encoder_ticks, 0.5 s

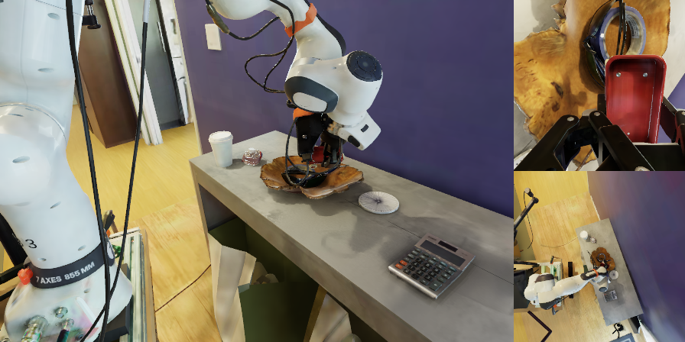R joints 5 23 2 -118 59 138 -19, 607 172 128, 13 60 -79, 30 74 60, 51. Camera 193 -520 501, 26 85 -45, 94 -34 -9
2102,2315,2072,711,2717,3623,1832,51

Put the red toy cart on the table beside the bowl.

2104,2294,2071,688,2701,3627,1855,11
